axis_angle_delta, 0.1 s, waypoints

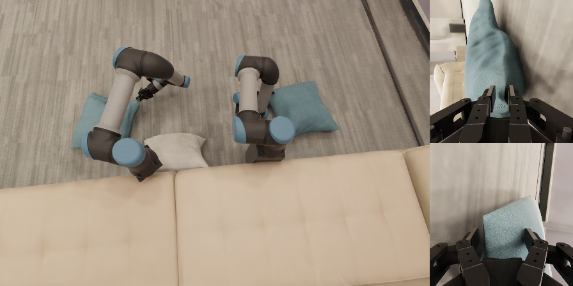R 455 -509 73, 14 -90 -41, 7 -40 91, 61. L 558 420 105, -32 88 -35, 9 -34 -93, 18. Camera -294 10 1534, 30 -5 -95, -15 -99 0

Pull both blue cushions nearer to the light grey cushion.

right position: 2.2 0.1 0.2; rotation: 0.11 -0.17 -0.98 2.8; gripper: 3.0
left position: 1.1 -1.8 0.0; rotation: -0.90 -0.41 -0.15 0.2; gripper: 0.0
